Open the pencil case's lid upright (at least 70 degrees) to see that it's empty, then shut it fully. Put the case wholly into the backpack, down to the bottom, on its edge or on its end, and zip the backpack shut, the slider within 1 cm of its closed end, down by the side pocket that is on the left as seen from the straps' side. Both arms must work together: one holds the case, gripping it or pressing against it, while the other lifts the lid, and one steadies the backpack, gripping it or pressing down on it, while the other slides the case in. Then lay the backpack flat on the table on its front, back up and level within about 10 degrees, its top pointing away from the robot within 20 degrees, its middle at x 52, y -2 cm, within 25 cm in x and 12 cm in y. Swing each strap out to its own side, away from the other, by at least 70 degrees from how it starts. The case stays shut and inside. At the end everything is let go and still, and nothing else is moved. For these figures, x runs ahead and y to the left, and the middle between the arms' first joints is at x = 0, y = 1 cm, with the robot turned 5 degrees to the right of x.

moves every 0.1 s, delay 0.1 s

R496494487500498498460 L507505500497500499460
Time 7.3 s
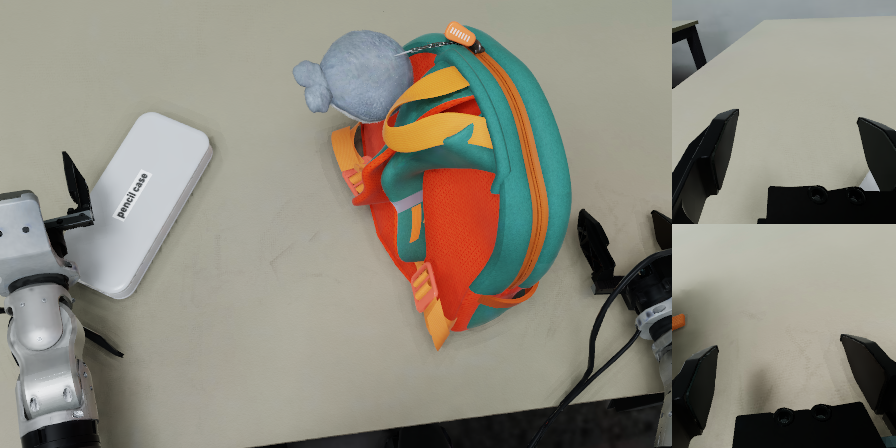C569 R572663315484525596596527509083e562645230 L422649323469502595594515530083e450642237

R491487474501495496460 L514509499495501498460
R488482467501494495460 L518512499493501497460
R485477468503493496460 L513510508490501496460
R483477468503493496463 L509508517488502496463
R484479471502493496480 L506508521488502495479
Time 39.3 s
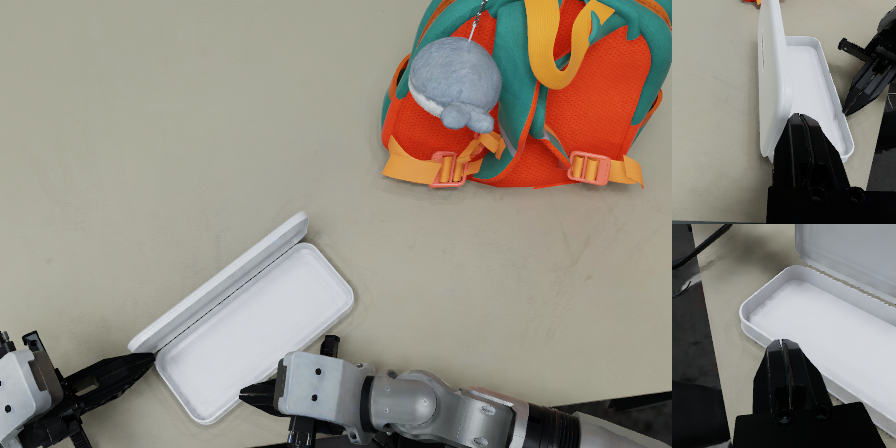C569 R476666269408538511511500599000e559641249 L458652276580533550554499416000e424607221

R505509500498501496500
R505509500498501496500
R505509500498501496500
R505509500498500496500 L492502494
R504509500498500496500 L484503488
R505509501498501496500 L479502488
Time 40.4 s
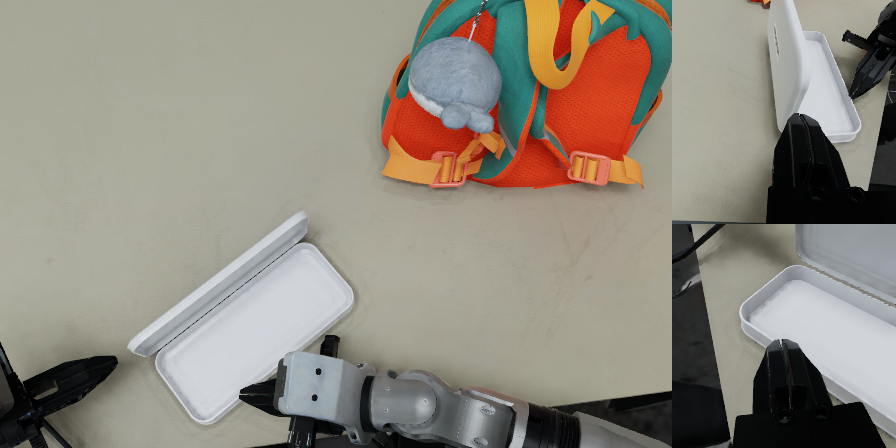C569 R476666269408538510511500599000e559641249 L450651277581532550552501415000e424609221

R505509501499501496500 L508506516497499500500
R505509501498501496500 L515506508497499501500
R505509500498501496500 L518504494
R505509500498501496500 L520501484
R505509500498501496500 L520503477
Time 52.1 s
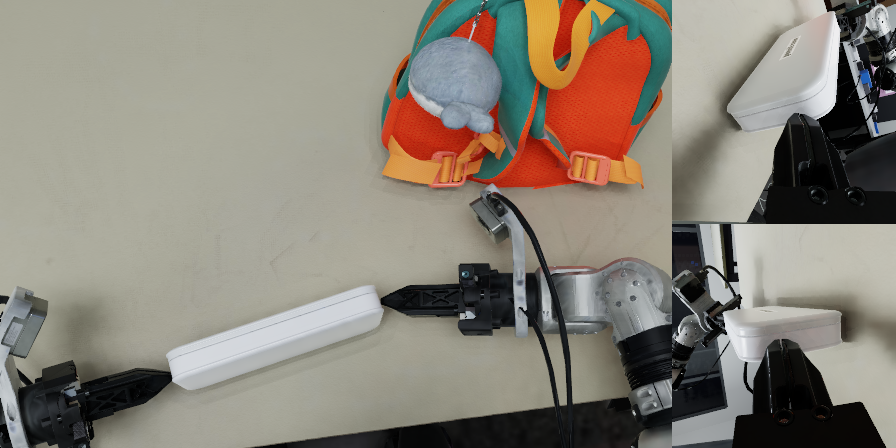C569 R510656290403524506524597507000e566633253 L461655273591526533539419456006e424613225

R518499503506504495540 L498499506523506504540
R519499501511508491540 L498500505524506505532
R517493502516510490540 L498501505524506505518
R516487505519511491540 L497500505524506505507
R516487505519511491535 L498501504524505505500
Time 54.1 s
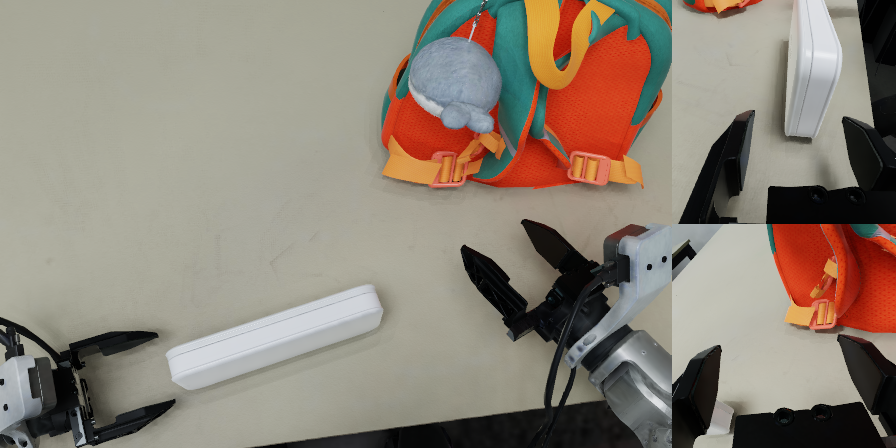C569 R535644303445517582580541545079e570639224 L459661275593518533534498406062e431627226

R512497511517511487500 L498499501
R512498511517512487500 L498499501
R512497511517512487500
R512496511517511487500
R511496510515510487500
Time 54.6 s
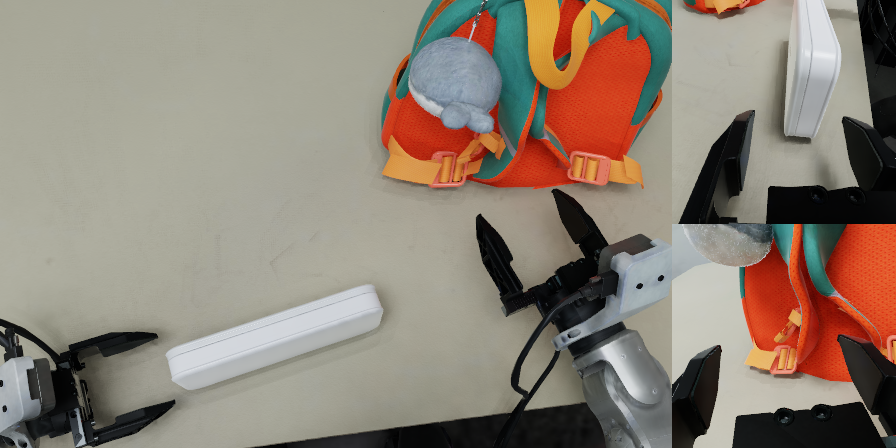C569 R540641310462500593591518537079e565644223 L459660275593518533534498406062e431627227

R509498508513509489500
R506499505511507490500
R503501502506504493500
R502500502505504493500
R502500502506504494500 Le497495504
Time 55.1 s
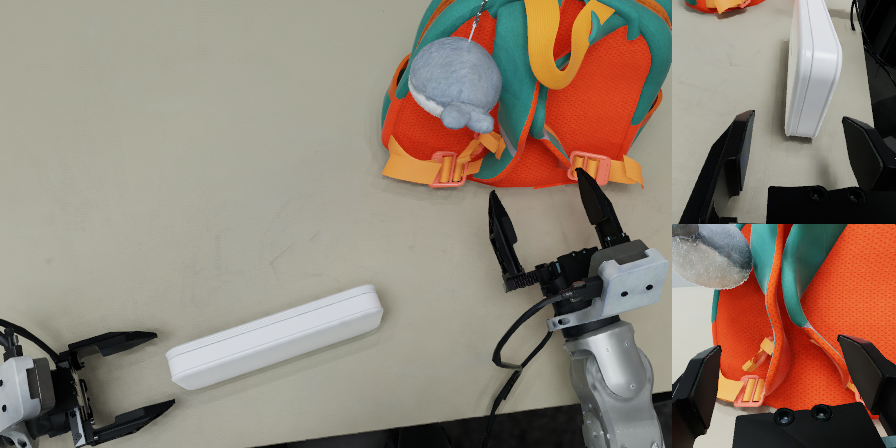C569 R544639314473487595596503528079e560646226 L459660275592518533534498406062e431627227

R502499503508505493500 Le497495504
R502500503508505493500
R501500502505503494500 L501502499
R499502499502501495500
R497502498500500497500
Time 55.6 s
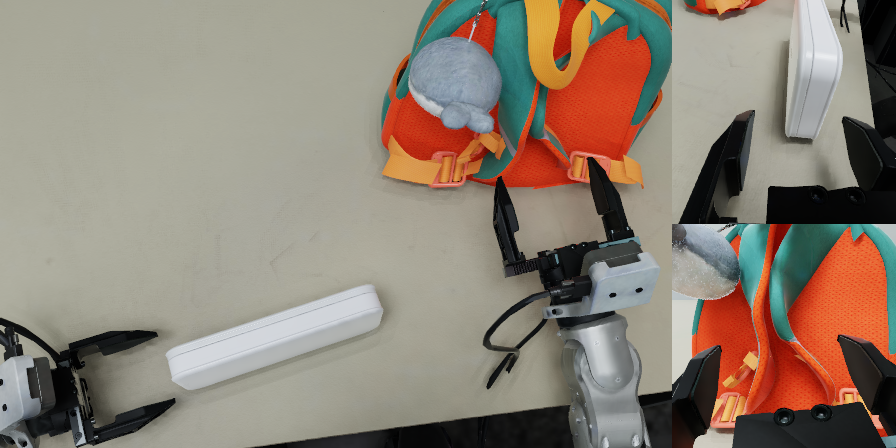C569 R546638316478479595598495521079e558647228 L459660276593518533534498406062e430626228

R497502498
R497502498
R497502498
R497502498
R498501498
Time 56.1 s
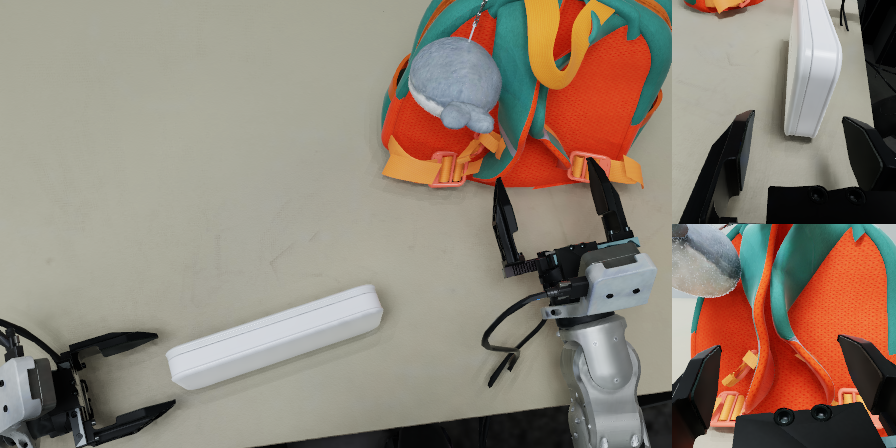C569 R546639316478479595598494521079e558647228 L459661275593518533534498406062e430626228

hold
hold
hold
hold
L508499501500500501495
L515499501500500501495
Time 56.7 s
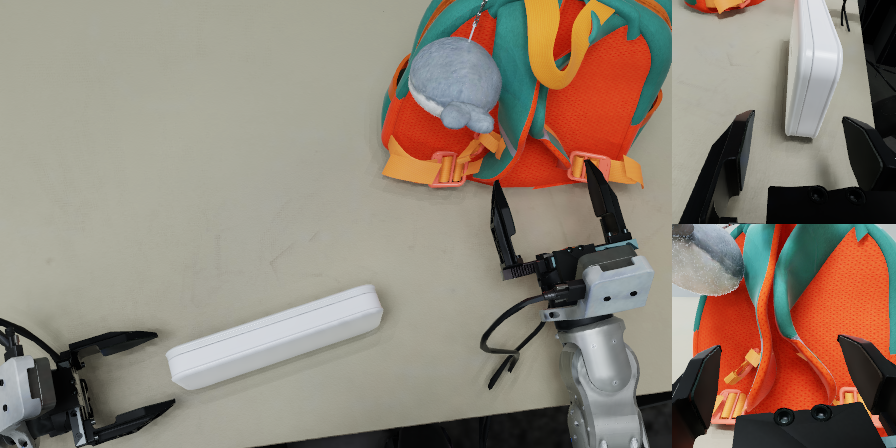C569 R545639315478479595597493521079e558647228 L459660276592518534535498406061e430626228

L519499499
L513501498
L511501498500502500491
L510502498500501500491
L511501498499501500495
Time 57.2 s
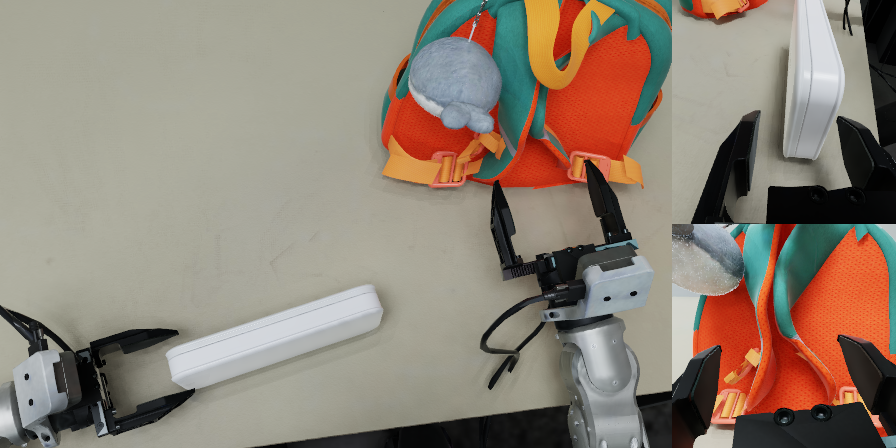C569 R545639315478479595597493521079e558647228 L464660277592519534535499406052e429624227

L511500499
L510501498499502501500
L508502499
L508502499
L506501500
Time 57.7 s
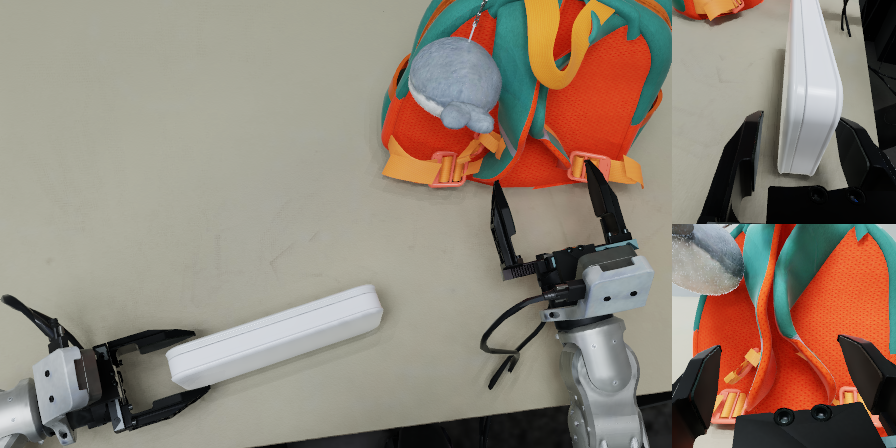C569 R545639315478479595597493521079e558647228 L468660277592520533534499406049e429624227

L504501499
L503501499500500499460
L502500499500500499460
L502500499500500499466
L502501498500501500472
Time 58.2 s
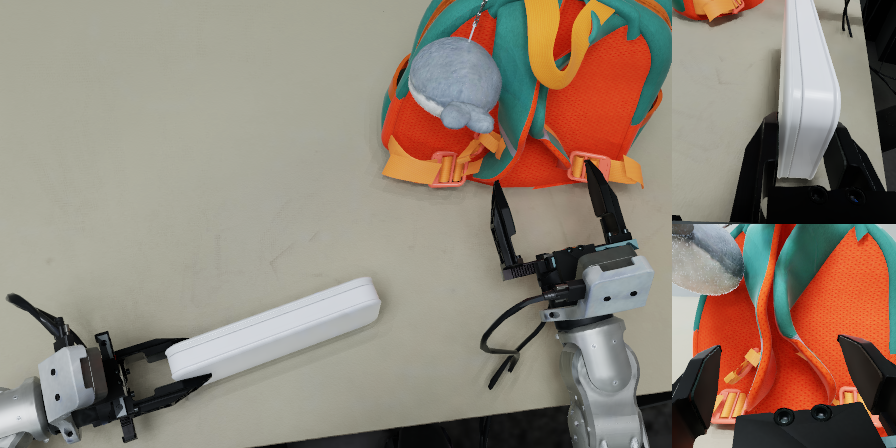C569 R545639315478479595597493521079e558647228 L468660277592520533534500406029e429624227

L502501498500501500472
L502501498500501500472
hold
hold
hold
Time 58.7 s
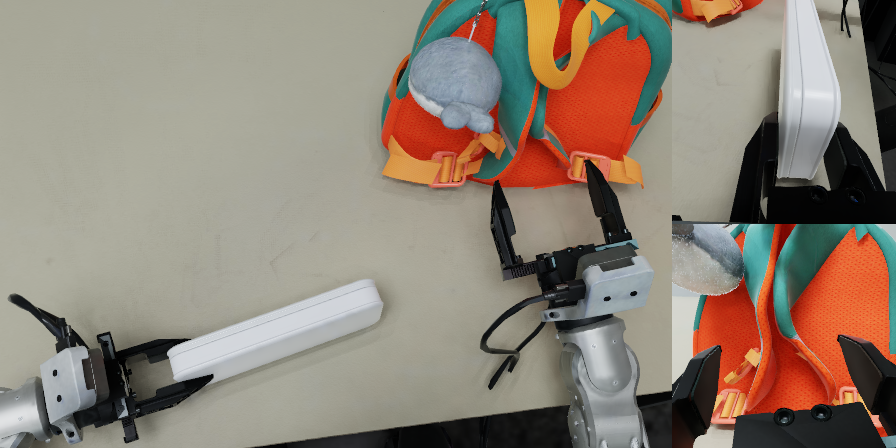C569 R545639315478479595597493521079e558647228 L469660277592520533533500406029e429624227

hold
R498499509 L500496500
R497498519 L500492500
R496498526 L497480506499496502490
R496500526499501500500 L493469513499492503490
R497502516 L492460519499490503490
R498503507 L494458521500489503490
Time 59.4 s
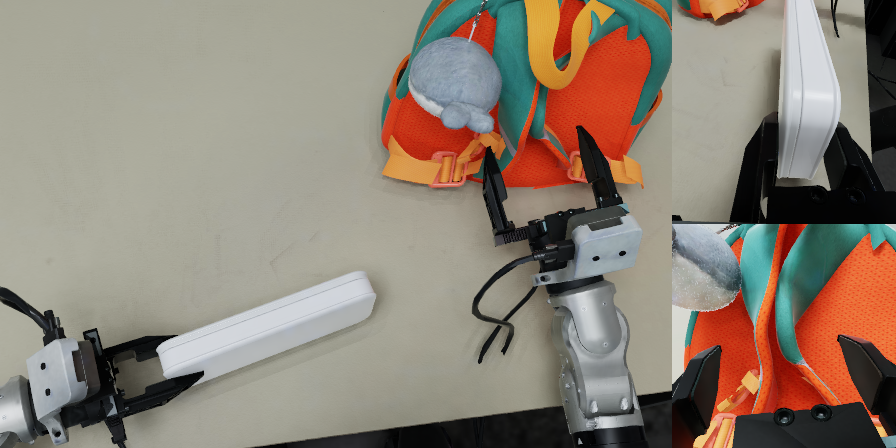C569 R544637324478478595597492521079e557647235 L467654278590525535537498407029e426616226

R499502502 L495466517501491502490
R499501501 L496467516500491502490
R498500501 L495468517500491502490
R498499501 L494467517501491502490
L497477513502494500490
